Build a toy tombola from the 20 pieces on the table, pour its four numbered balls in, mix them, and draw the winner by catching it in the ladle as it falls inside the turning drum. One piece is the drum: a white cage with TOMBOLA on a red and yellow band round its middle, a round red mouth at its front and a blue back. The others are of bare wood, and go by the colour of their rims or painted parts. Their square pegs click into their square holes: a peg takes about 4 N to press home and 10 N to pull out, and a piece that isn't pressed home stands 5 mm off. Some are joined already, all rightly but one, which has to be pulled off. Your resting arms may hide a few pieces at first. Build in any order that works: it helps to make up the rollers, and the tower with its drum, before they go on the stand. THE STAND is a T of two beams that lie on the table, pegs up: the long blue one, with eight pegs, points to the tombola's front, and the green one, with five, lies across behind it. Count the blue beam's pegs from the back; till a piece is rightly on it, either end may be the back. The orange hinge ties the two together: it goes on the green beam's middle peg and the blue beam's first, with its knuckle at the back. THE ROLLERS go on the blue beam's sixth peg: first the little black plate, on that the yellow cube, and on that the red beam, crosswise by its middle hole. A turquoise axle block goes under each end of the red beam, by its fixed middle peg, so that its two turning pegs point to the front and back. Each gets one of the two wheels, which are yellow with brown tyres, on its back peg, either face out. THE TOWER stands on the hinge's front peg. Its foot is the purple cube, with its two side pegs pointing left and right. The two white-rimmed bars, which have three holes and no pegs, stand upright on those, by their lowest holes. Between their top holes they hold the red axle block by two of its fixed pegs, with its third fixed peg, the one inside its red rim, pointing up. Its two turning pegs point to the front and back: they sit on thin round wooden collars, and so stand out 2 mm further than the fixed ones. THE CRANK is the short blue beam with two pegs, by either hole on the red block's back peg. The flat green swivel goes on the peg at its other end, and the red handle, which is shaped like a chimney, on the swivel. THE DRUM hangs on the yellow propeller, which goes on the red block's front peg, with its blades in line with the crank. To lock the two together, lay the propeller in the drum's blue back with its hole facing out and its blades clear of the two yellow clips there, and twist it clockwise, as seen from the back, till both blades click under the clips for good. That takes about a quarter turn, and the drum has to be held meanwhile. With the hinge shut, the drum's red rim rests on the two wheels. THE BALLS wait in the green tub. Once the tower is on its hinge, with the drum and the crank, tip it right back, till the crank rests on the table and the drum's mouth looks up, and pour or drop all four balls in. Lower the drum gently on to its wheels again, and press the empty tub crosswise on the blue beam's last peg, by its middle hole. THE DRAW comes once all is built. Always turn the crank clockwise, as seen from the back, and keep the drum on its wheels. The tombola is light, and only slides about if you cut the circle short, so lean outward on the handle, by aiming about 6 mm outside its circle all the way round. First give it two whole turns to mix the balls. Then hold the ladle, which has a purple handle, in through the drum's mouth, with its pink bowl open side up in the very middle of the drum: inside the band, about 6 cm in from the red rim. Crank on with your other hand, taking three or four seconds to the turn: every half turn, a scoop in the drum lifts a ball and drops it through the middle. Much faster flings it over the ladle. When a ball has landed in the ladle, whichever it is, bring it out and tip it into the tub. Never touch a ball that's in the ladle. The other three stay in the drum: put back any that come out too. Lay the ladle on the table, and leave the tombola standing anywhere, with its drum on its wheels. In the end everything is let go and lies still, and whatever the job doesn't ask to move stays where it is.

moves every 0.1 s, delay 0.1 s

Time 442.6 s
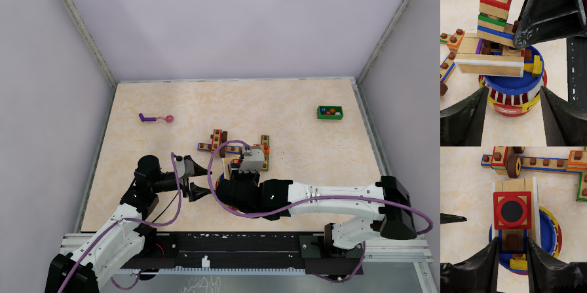C560 R503695334480551584597522509031 L486698331598512518519498402060

R498502500
R499502500
R499502500
R499502500
R499502499
R499502499
R500502499
R500502499
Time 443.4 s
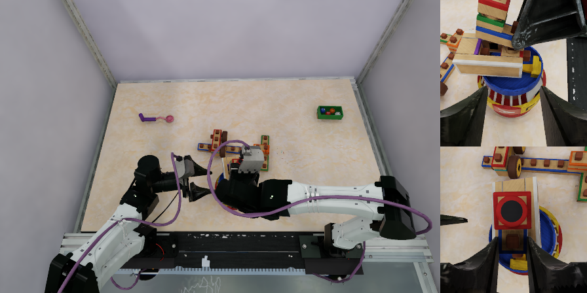C560 R503695334480551584597523509031 L486698331598512518519498402060

R500502499
R500502499
R500502499
R500502499
R504506497496500494490
R507510496492500490490
R508512495489500486490
R510513493486499485490
R512514492484499483490
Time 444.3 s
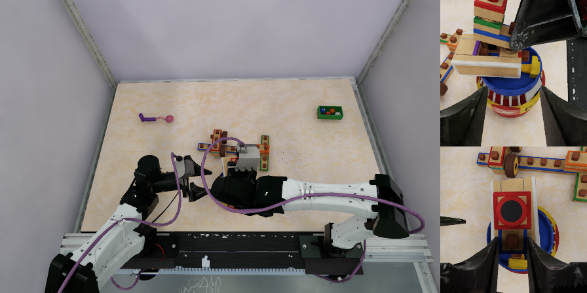C560 R502695335484555582598516508031 L486698331598512518519498402060

R513515491483499482490
R511516491482500482490
R510516491481500481490
R507518492486500487490
